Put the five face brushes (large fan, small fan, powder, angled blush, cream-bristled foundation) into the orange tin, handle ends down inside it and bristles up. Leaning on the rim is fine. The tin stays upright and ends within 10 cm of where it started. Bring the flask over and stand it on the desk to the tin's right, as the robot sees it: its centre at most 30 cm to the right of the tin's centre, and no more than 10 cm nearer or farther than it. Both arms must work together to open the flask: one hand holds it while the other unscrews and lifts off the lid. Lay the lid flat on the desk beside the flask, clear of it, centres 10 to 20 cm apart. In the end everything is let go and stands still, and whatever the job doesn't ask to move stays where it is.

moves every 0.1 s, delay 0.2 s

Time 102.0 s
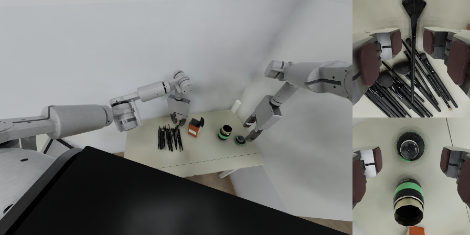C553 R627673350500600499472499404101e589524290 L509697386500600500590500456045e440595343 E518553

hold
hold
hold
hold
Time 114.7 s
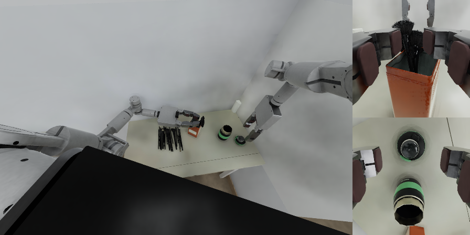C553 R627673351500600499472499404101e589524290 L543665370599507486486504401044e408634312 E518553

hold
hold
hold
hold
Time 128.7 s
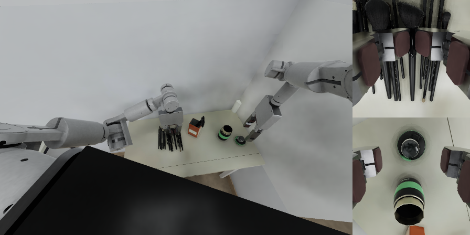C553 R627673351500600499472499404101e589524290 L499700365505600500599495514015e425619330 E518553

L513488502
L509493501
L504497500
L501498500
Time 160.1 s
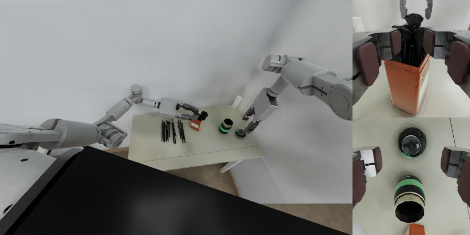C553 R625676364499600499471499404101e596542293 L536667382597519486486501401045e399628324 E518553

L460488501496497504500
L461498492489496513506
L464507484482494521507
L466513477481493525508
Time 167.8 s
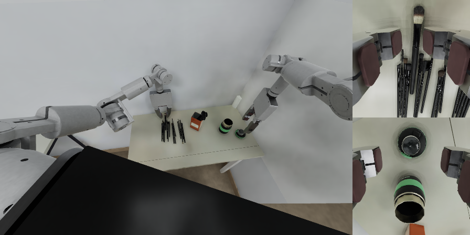C553 R625676364499600499471499404101e596542293 L472702405501600501599499512044e417604343 E518553

hold
hold
hold
hold
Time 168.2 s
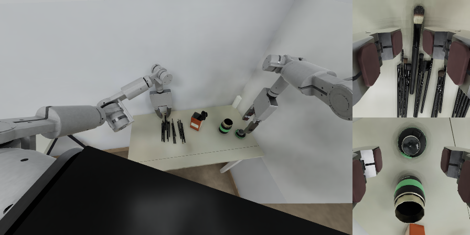C553 R625676364499600499471499404101e596542293 L472702405501600501599499512044e417604343 E518553

hold
hold
hold
hold
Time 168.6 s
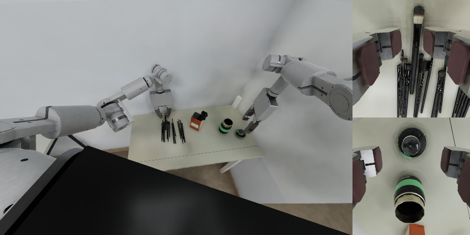C553 R625676364499600499471499404101e596542293 L472702405501600501599499512045e417604343 E518553

hold
hold
hold
hold
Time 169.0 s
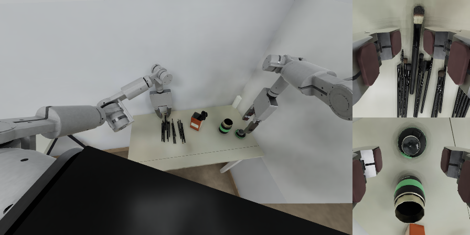C553 R625676364499600499471499404101e596542293 L472702405501600501599499512045e417604343 E518553

hold
hold
hold
hold
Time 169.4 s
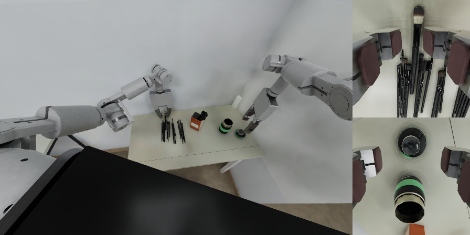C553 R625676364499600499471499404101e596542293 L472702405501600501599499512044e417604343 E518553

hold
hold
hold
hold
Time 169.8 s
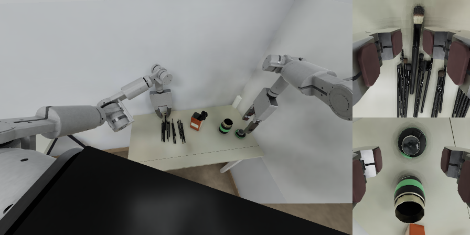C553 R625676364499600499471499404101e596542293 L472702405501600501599499512044e417604343 E518553

hold
hold
hold
hold
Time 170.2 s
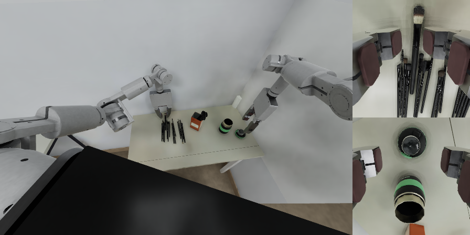C553 R625676364499600499471499404101e596542293 L472702405501600501599499512045e417604343 E518553

hold
hold
hold
hold
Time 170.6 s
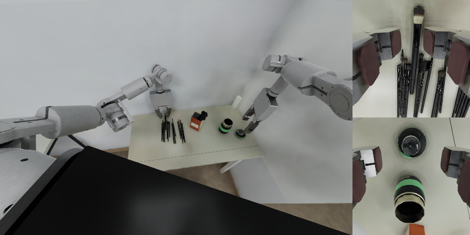C553 R625676364499600499471499404101e596542293 L472702405501600501599499512045e417604343 E518553

hold
hold
hold
hold
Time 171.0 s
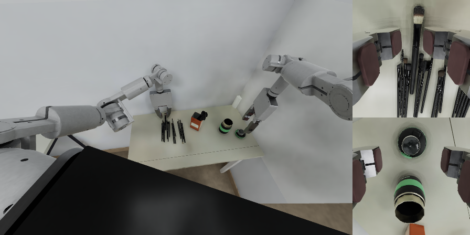C553 R625676364499600499471499404101e596542293 L472702405501600501599499512044e417604343 E518553

hold
hold
hold
hold
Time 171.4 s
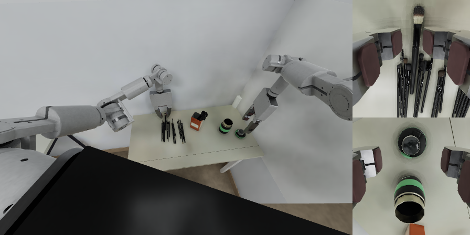C553 R625676364499600499471499404101e596542293 L472702405501600501599499512044e417604343 E518553

hold
hold
hold
hold
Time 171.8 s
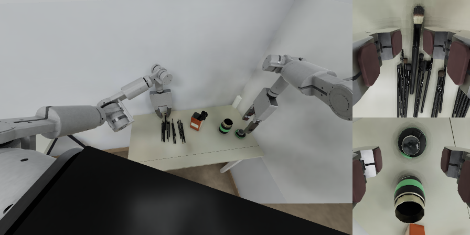C553 R625676364499600499471499404101e596542293 L472702405501600501599499512045e417604343 E518553

hold
hold
L504503502500504500496
L507507503500507500500
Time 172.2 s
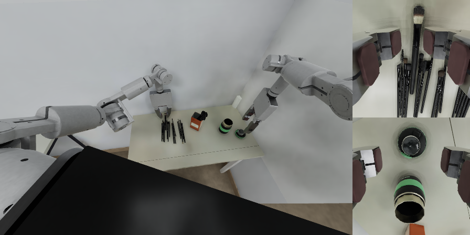C553 R625676364499600499471499404101e596542293 L472702405501600501599499512045e417604343 E518553

L504508501500504500496
L501506500
L500505500
L500505500
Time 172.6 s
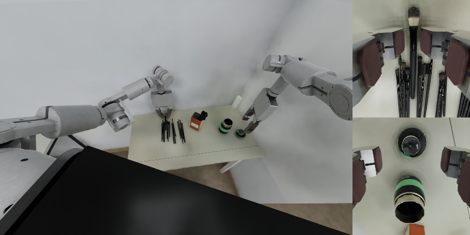C553 R625676364499600499471499404101e596542293 L474705406501600502600499506033e419603343 E518553

L500503500500500500495
L500502500500500500493
L500502500500500500496
hold
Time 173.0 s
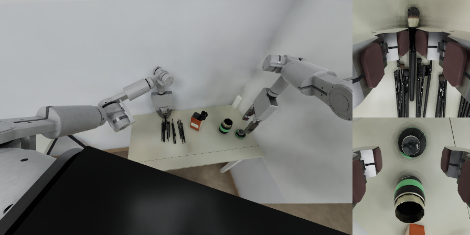C553 R625676364499600499471499404101e596542293 L474706406501600502600499506025e419604343 E518553

L500501500500500500493
L500501500
L500501500500500500505
L500500500
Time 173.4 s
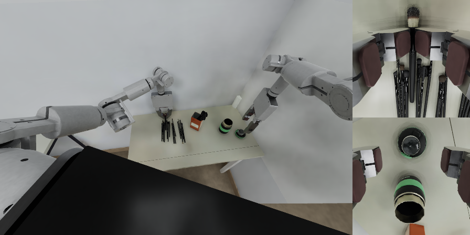C553 R625676364499600499471499404101e596542293 L474707406501600502600499506015e419604343 E518553

hold
hold
hold
hold
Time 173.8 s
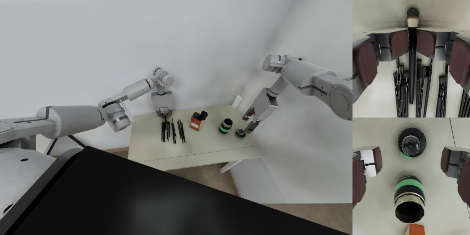C553 R625676364499600499471499404101e596542293 L474707406501600502600499506014e419604343 E518553

hold
hold
hold
hold
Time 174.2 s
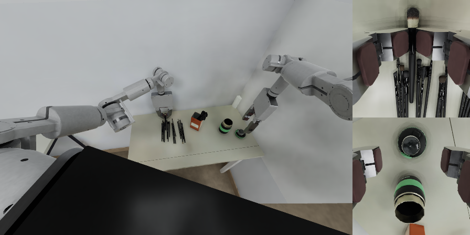C553 R625676364499600499471499404101e596542293 L474707406501600502600499506016e419604343 E518553

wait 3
L500496499
L500491499
L499482500
L501474500500501500500
L510471499501512500500
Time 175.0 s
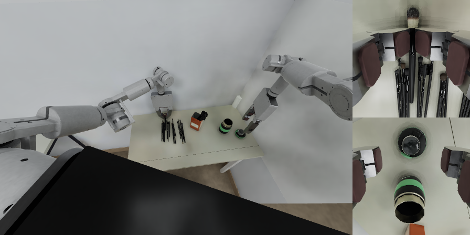C553 R625676364499600499471499404101e596542293 L474705405500600501600500506016e419603343 E518553

L517472496500521500500
L524469493500528500500
L529465492501534499500
L533459490505536492500
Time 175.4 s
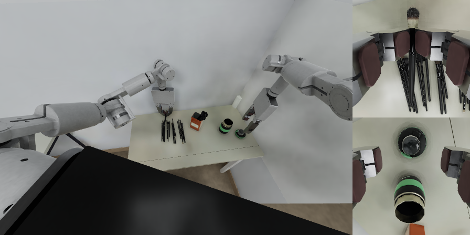C553 R625676364499600499471499404101e596542293 L478694404501600501599499483016e420599346 E518553

L535454489508537486500
L532454490511537484500
L531455489513535482500
L533455488515531480500
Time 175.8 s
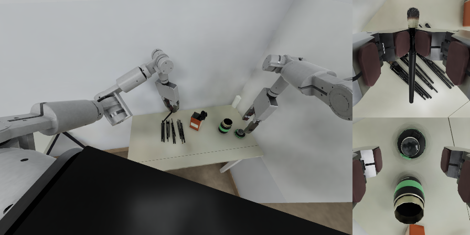C553 R625676364499600499471499404101e596542293 L493675399516598506574492433016e414597347 E518553

L533456488516527479500
L535458486513520477500
L535460486510514474500
L537462485507511472500
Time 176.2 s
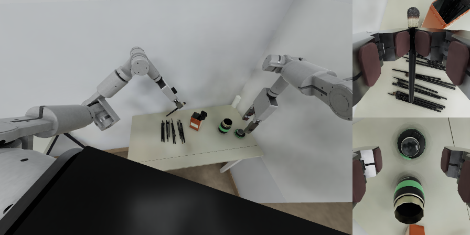C553 R625676364499600499472499404101e596542293 L509656395549586513534495406016e397606343 E518553

L537464485505508471500
L538469485504508471500
L537476485504509473500
L534489488502511478500
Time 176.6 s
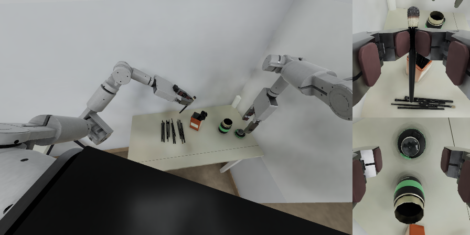C553 R625676364499600499472499404101e596542293 L526639389582555511516497401016e387620330 E518553

L532498490501514482500
L526502495500513487500
L521502497500511490500
L515501498500507494500
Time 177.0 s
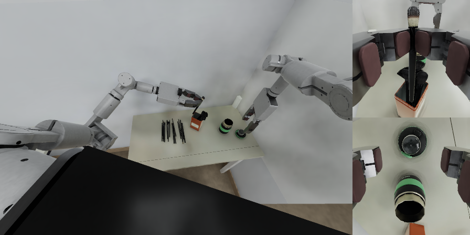C553 R625676364499600499472499404101e596542293 L540635383596528496496500400016e390627323 E518553

L509500500499504496500
L504500500500502498500
hold
hold
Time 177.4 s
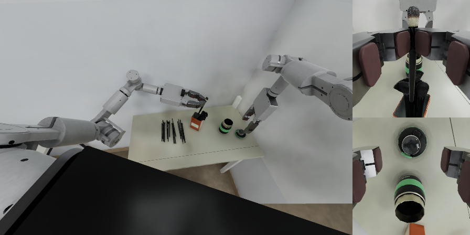C553 R625676364499600499471499404101e596542293 L546636382597519486486501401016e399625328 E518553

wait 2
L500504500
L501509501
L501520503
L501529505
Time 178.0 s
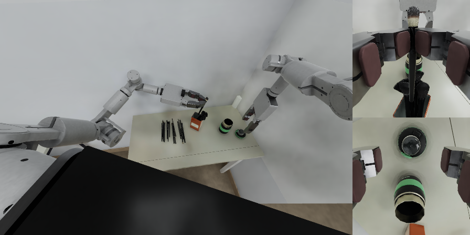C553 R625676364499600499471499404101e596542293 L546637383597519486486501401016e400625328 E518553

L498539505
L495544504
L493541503
L493537503
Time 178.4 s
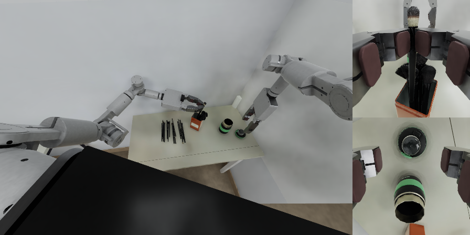C553 R625676364499600499471499404101e596542293 L545652385597519486486501401016e403625327 E518553

L495529502
L496522502
L497516501
L498512501
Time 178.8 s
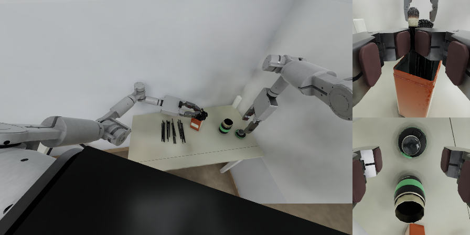C553 R625676364499600499471499404101e596542293 L542666386597519487486501401016e406624328 E518553

L499505501500500500519
L499501500500500500519
L498500500500500500518
L497500500500500500510
